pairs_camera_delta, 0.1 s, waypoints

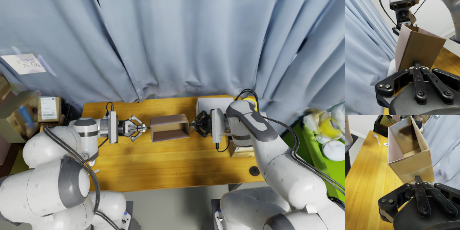R 86 47 1024, -85 6 52, -2 -100 10, 0. L -116 62 1021, 98 0 20, -1 100 4, 0. Camera 1202, 0 -53 -85

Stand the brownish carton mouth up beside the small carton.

R: position x=+34 y=+9 z=-12 rotation rx=-17.0 ry=+9.6 rz=-1.8 | L: position x=+55 y=-1 z=-6 rotation rx=-14.8 ry=-9.9 rz=+0.2 grip=+1
